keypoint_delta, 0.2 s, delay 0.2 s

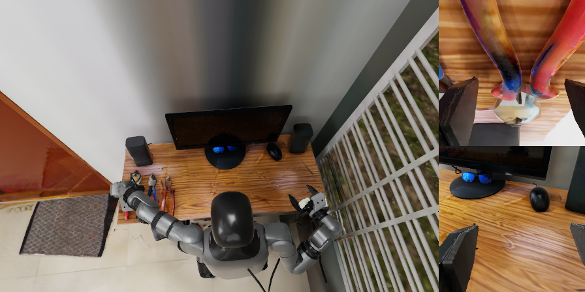R 309 947 289, -45 26 85, 89 2 46, 80. L -401 1083 344, 0 95 30, -100 2 -8, 72. Camera 1098, -1 89 46, 100 1 0

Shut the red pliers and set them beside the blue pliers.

R500500500 L498445493492499500501501502
